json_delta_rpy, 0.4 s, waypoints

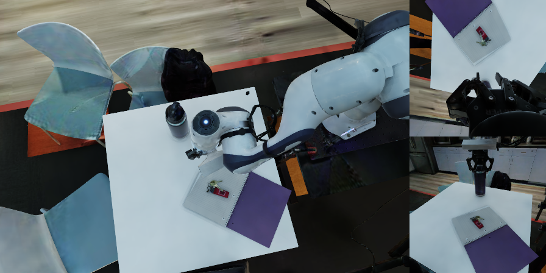R 584 33 239, 0 1 -100, 97 25 0, 51. Camera 633 247 1244, -6 -26 -96, -97 23 0

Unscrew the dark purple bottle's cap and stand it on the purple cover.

{"arm": {"position": {"x": 49.2, "y": -109.9, "z": 76.7}, "rotation": {"roll": -0.3, "pitch": 0.1, "yaw": -31.2}, "grip": 0.63}}
